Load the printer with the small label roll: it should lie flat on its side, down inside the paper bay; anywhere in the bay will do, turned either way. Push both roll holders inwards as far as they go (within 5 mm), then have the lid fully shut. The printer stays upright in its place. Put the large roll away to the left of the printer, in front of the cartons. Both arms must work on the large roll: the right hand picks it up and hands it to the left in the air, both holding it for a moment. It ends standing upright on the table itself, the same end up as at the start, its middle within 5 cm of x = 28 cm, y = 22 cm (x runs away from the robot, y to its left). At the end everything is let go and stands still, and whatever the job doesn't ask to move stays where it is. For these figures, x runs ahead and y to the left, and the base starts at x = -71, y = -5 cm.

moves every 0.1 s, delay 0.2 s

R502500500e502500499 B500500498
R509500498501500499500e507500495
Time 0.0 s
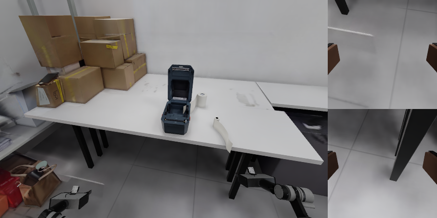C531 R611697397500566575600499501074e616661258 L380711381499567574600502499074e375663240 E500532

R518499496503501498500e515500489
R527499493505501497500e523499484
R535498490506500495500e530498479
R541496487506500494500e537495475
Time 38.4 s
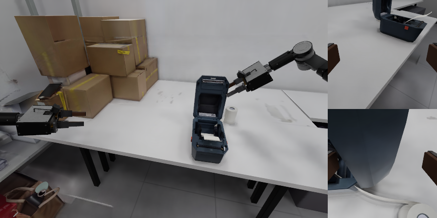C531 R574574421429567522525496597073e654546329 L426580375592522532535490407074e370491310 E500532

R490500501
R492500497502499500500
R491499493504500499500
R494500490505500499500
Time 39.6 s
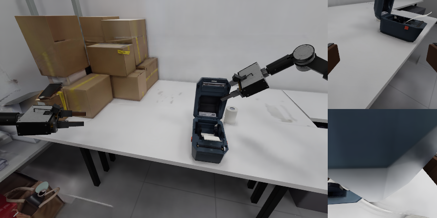C531 R566574413430565530525482595073e664547324 L426580375592522532535490407074e370491310 E500532

R499502490504501499500
R499502488505502500500
R500502489504502500500
R502503490504505500500
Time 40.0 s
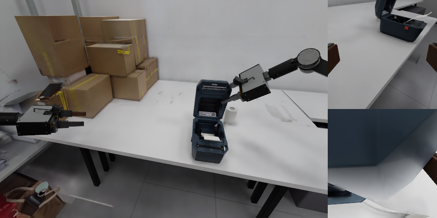C531 R565574408431563536526474593073e670547319 L426580375592522532535490407074e370491310 E500532

R504503488505507501500
R508503488504511503500
R510503491502516504500
R509505490499516505500
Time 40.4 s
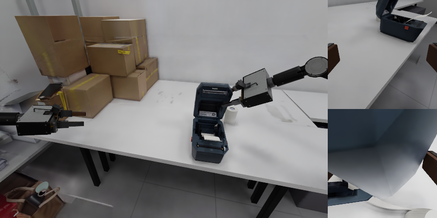C531 R566575403434559547535469588073e677545313 L426580375592522532535490407074e370491310 E500532

R506506489497515505500
R504504493498509502500
R502504493497506501500
R501507491495508503500
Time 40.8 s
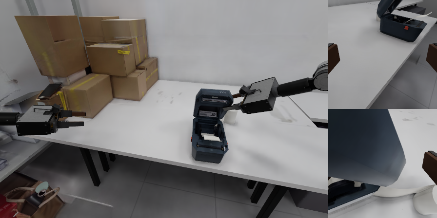C531 R569578400442556559555474579073e682540307 L426580375592522532535490407074e370491310 E500532

R500506493497505502500
R499506493497502500500
R499509491495502500500
R499507492496502500500
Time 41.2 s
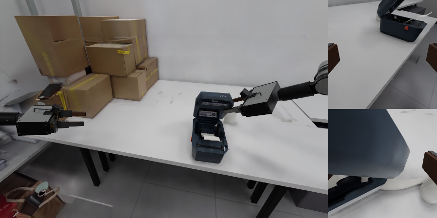C531 R569580396446558561563480575073e682537306 L426580375592522532535490407074e370491310 E500532

R499507492497502500500
R499509491496502500500
R499508493496501500500
R499509494496501500500
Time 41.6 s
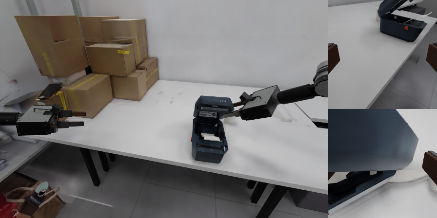C531 R569583393448561559565484574073e682536306 L426580375592522532535490407074e370491310 E500532

R499511492496502500500
R499509493497501500500
R499509494497501500500
R500511493496501500500
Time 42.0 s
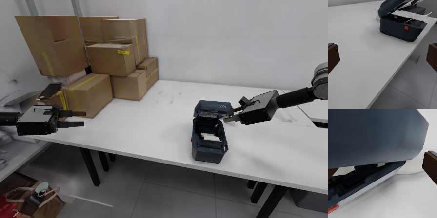C531 R569588390449565557567489573073e681536307 L426580375592522532535490407074e370491310 E500532

R500509494497501499500
R499510495497501499500
R499511494497501500500
R500510495
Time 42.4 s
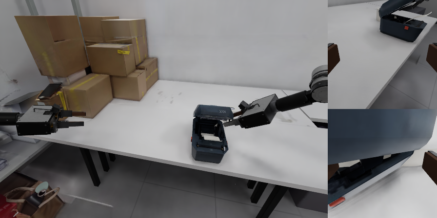C531 R569592387450568554568492573073e681536307 L426580375592522532535490407074e370491310 E500532

R500510495498501500500
R500512494497501500500
R499510495
R500511496497501500500
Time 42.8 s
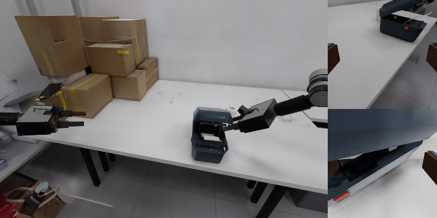C531 R569596385451570552569494572073e681537308 L426580375592522532535490407074e370491310 E500532

R500513495497501500500
R500510496498501500500
R502509496498501500500
R503510496
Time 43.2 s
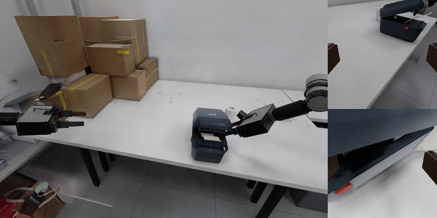C531 R569601383452572550570497571073e680538308 L426580375592522532535490407074e370491310 E500532

R503508497498501500500
R506504498
R508501498
R508501498
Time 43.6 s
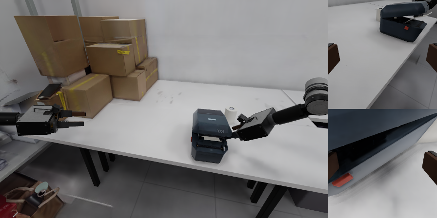C531 R570604381452573549571499571073e681539308 L426580375592522532535490407074e370491310 E500532

R506501499
R505499499
R505498499
R505497500
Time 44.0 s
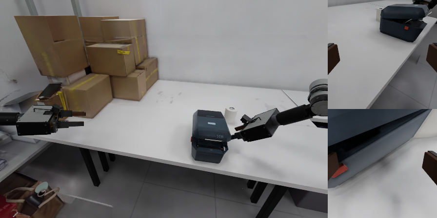C531 R573605381452573549571499570073e683540306 L426580375592522532535490407074e370491310 E500532

R505497500
R505498500
R504498500
R502499500
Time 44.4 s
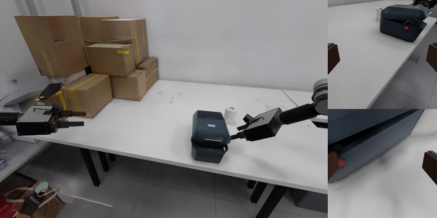C531 R575604380453573549571499570073e685540304 L426580375592522532535490407074e370491310 E500532

R504495500
R507490501
R506491501
R503496501
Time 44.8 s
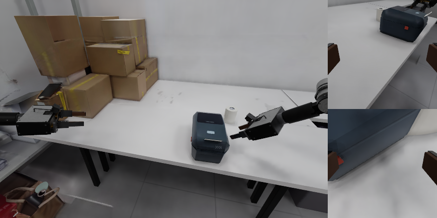C531 R577602380452573549571499571073e686540303 L426580375592522532535490407074e370491310 E500532

hold
hold
hold
R502499508500501500500e498501503
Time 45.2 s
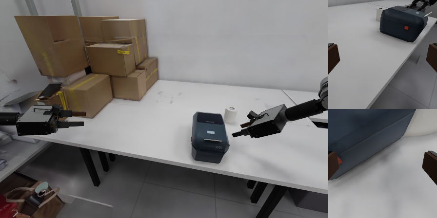C531 R578600381452573549571499570073e686540302 L426580375592522532535490407074e370491310 E500532

R508498530500506499500e492502511
R514499554500511499500e483503520
R520499570499515499500e477506526
R525501575498518499500e473508529
R525504571498519500500e471509528
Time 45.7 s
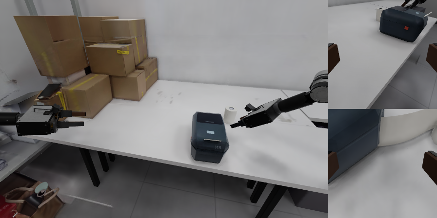C531 R583600398460574554579498561073e681541308 L426580375592522532535490407074e370491310 E500532

R524507560498517500500e473509525
R520508544497513500500e478508519
R512506525498508500500e486506512
R503502509499503500500e494503504
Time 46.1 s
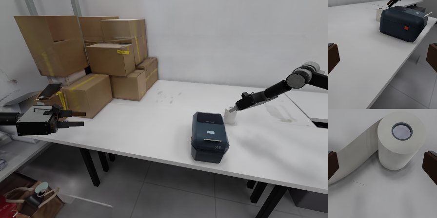C531 R593601424474575560591499541073e671544318 L426580375592522532535490407074e370491310 E500532

hold
hold
hold
hold
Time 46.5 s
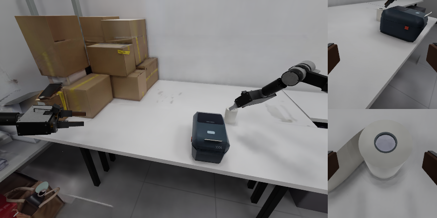C531 R596602430478577560594500534073e667545321 L426580375592522532535490407074e370491310 E500532

R501505503
R503510506
R501511508
R499510508
R499506504
R498506504
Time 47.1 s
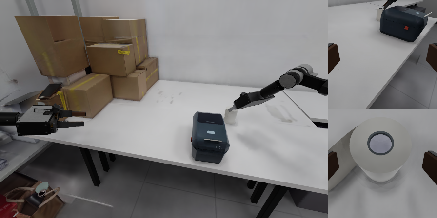C531 R597606433478577560594500534073e666547322 L426580375592522532535490407074e370491310 E500532

R498507506
R498507505
R498506505
R498506505
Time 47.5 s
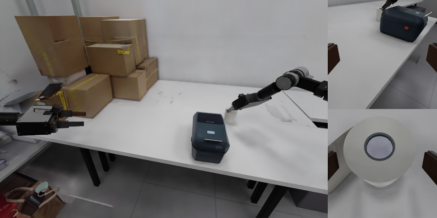C531 R596608435478577560594500534073e665549323 L426580375592522532535490407074e370491310 E500532

R498506504
R499504503
R499504503
R498504503
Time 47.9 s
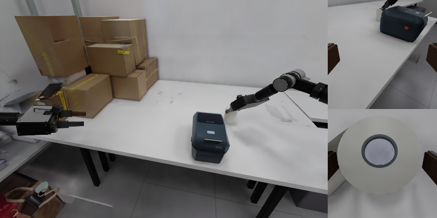C531 R595611437478577560594500534073e663551325 L426580375592522532535490407074e370491310 E500532

R498504503
R499504503
R499504503
R499503502
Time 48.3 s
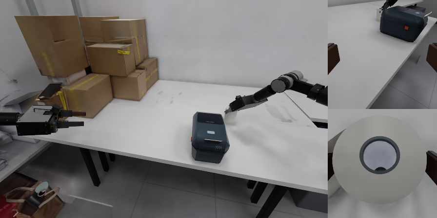C531 R595613438478577560594500534073e662552326 L426580375592522532535490407074e370491310 E500532

R500501501501500500491
R500500500501500500491
R500500500500500500483
R500500500500500500483
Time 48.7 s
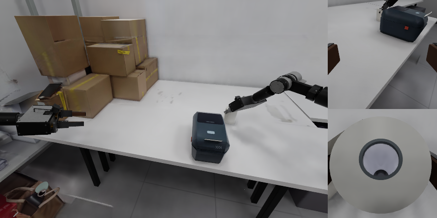C531 R594613439478576561594499534067e661552326 L426580375592522532535490407074e370491310 E500532

R500500500500500500483
R500500500500500500491
R500500500500500500491
R500496500500500500491
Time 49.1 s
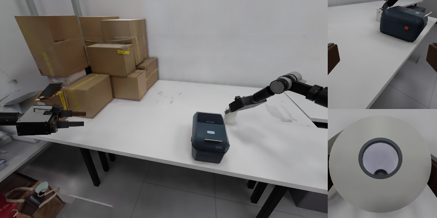C531 R594613439478576561594499534062e662552326 L426580375592522532535490407074e370491310 E500532

R500492500
R500491500
R500491500
R500494501
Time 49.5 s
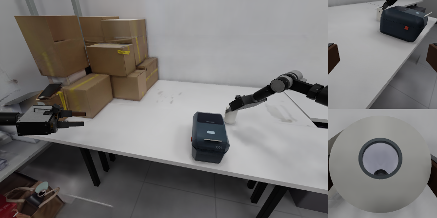C531 R594612439478576561594499534062e662552326 L426580375592522532535490407074e370491310 E500532

R500498501
hold
hold
R489494501500498500490e494500504
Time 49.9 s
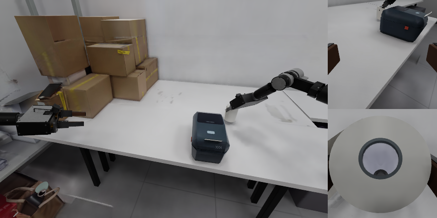C531 R594610439478576561594499534062e660551326 L426580375592522532535490407074e370491310 E500532

R458478505501493499490e476499513
R420461505503486498490e453498523
R388449498503479499490e434497527
R370445484501475500490e420497526
R364447467500474500490e412497519
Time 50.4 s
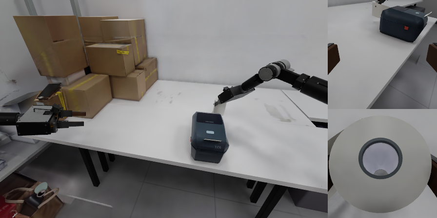C531 R570598440471576559587496548062e647550332 L426580375592522532535490407074e370491310 E500532

R370455453499474501490e413496511
R387465446497475502490e422496503
R415475451497480501490e438497498
R449486468498488501490e462498497
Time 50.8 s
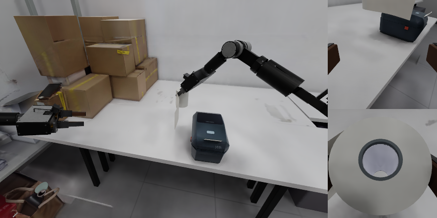C531 R516578424451576542563497578062e613549339 L426580375592522532535490407074e370491310 E500532

R480495487499495501490e486499498
R496499497
hold
hold
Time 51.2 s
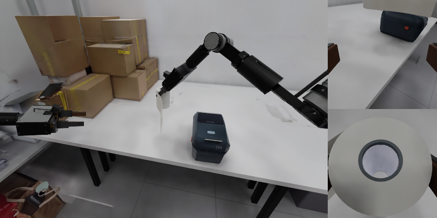C531 R498573413444576532550500587062e598548339 L426580375592522532535490407074e370491310 E500532

hold
L503502503500502501500e502502502
L512507512500504504500e508505507
L525512524500505507500e515509512
L538513533501506508500e522514517
L551512540502507508500e526518520
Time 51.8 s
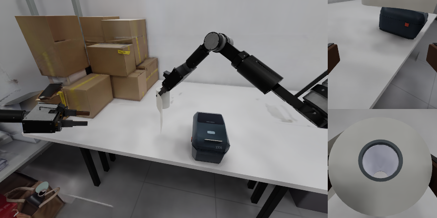C531 R498573413444576532550500587062e598548339 L430582379592526529532492406074e373493312 E500532

L564508543502507507500e528522522
L574501542503506504500e529524521
L579494537503504501500e529525519
L577488531502502498500e527524516
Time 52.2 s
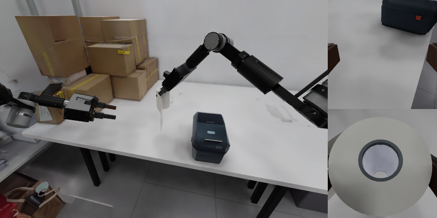C531 R498573413444576532550500587062e599548339 L453585396591535521523497403074e384500320 E500532

L568484524502501496500e522521513
L553485516501501496500e516517509
L532490508e510510505
L512497502e504503502
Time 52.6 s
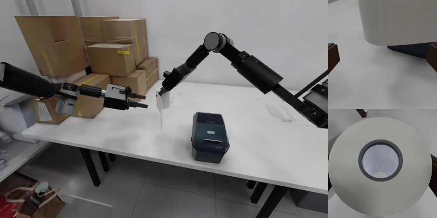C531 R498573413444576532550500587062e599548339 L484580409593532520521500402074e394509326 E500532

L502500500
hold
hold
hold
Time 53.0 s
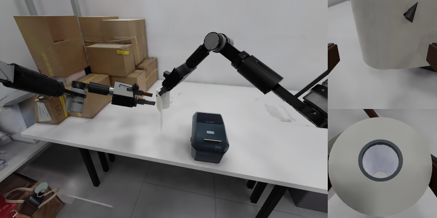C531 R498573413444576532550500587062e598548339 L489578410593531519520500402074e396511327 E500532

L505502501
L510503502
L510503501
L508503501500499500500
L508503501
L508503501
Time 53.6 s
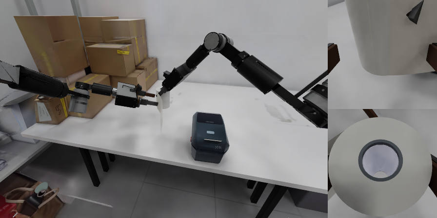C531 R498573413444576532550500587062e598548339 L492579411593531520521500402074e398513328 E500532

L507502501
L506502501
L506502501
L505502501
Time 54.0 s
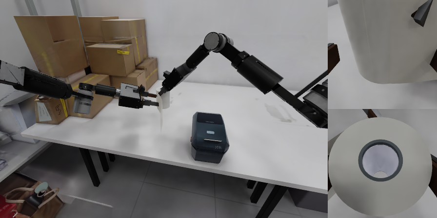C531 R498573413444576532550500587062e598548339 L495580411593531520521500402074e400514328 E500532

L504502501
L504501501
L504501501
L503501501
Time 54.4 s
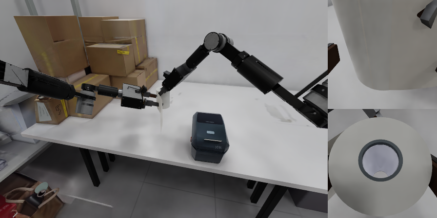C531 R498573413444576532550500587062e598548339 L497581412593531520521500402074e401515329 E500532

L503501501
L503501501
L503501500
L502501500
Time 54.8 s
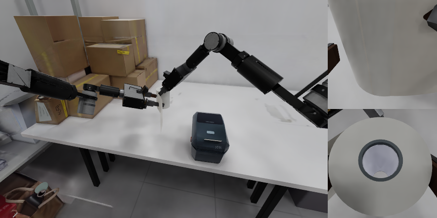C531 R498573413444576532550500587062e598548339 L499581412593531520521500402074e402516329 E500532

L502501501
L502500501
L503500500
L503501500
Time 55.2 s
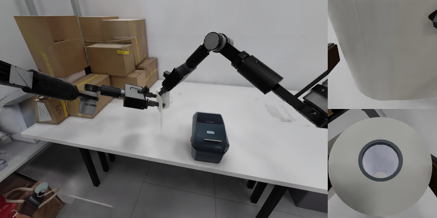C531 R498573413444576532550500587062e598548339 L500582412593531520521500402074e403516329 E500532

L502501501
L502501501
L502501500
L502501500
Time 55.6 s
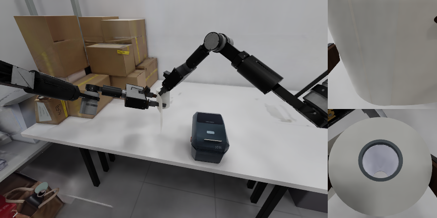C531 R498573413444576532550500587062e598548339 L501582413593531520521500402074e404517329 E500532

L502501501
L501500501500500500491
L501500500500500500491
L500500500500500500483
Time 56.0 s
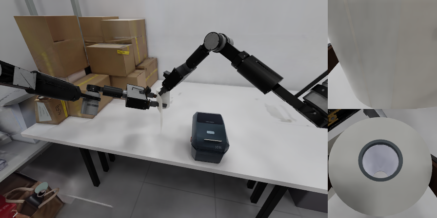C531 R498573413444576532550500587062e598548339 L501582413593531520521500402074e404517330 E500532

L500500500500500500483
L500500500500500500483
L500500500500500500491
L500500500500500500491
